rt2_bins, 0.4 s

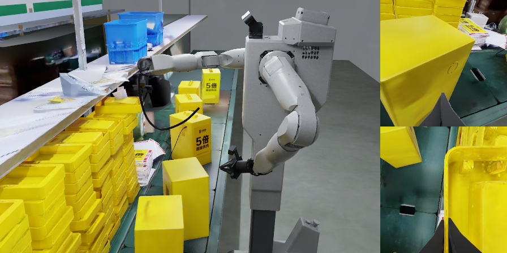R 681 -114 554, -3 49 -87, 99 10 3, 4. L 231 232 349, 85 -43 -31, -40 -90 17, 0. Base. Camera 216 1871 1153, 9 -93 -34, -99 -10 0

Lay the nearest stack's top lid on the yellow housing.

0 132 128 135 129 124 128 255 128 128 128 128 128 128 255 128 128 128
